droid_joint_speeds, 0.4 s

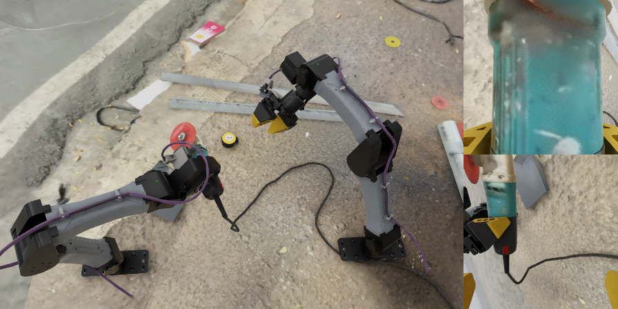R joints 28 130 134 -89 -52 6, 333 -78 227, -32 72 -62, 25 -57 -78, 93. L joints -62 81 59 -29 -23 -87, 229 104 157, 61 -32 -73, 33 -73 59, 61. Camera -123 36 945, 46 -2 -89, -5 -100 -1

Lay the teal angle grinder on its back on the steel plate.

[0.00, 0.00, 0.00, 0.00, -0.01, -0.01, 0.01, 0.09, -0.11, 0.02, -0.57, -0.04, -0.08, 0.78]
